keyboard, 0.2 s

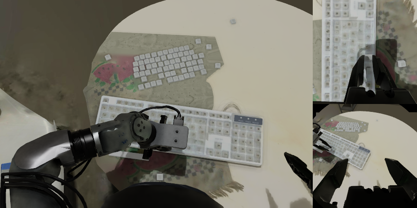R 294 509 116, -29 61 74, 94 4 33, 82. L 33 665 165, 52 86 -1, -16 9 -98, 16. Camera 699, 0 92 38, 100 0 0

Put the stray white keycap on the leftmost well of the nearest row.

L> f2 w1 x14
